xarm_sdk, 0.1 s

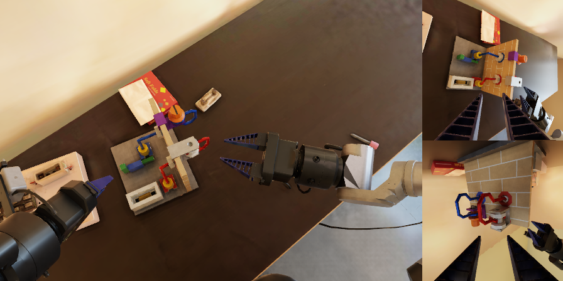R 381 -138 155, 58 81 -9, -81 58 5, 43. L 381 114 252, 52 -49 -70, 17 -74 65, 34. Camera 191 -20 810, 32 -14 -94, -39 -92 0
right.set_servo_cartesian([381.0, -137.8, 155.4, 150.2, 84.2, -155.4])
right.set_gripper_position(352)
left.set_servo_cartesian([381.4, 113.7, 251.7, 137.1, -17.4, 28.4])
left.set_gripper_position(275)

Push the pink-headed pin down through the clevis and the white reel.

right.set_servo_cartesian([367.2, -190.6, 145.0, 164.2, 75.5, -144.1])
right.set_gripper_position(345)
left.set_servo_cartesian([381.5, 113.7, 251.6, 137.1, -17.4, 28.4])
left.set_gripper_position(280)
